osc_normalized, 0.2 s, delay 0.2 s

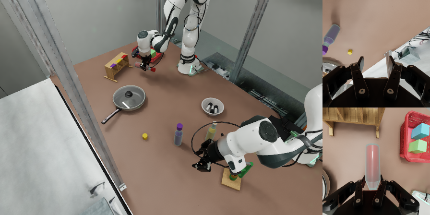R 340 -654 110, -14 -19 -97, -92 -35 20, 51. L 677 244 319, 31 -41 -86, 81 59 1, 59. Camera 1019 443 1100, -39 -52 -76, -80 61 0

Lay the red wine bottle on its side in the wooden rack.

[0.023, -0.115, -0.029, -0.029, 0.000, 0.003, 0.77, 0.000, 0.000, 0.000, 0.000, 0.000, 0.000, -0.30]
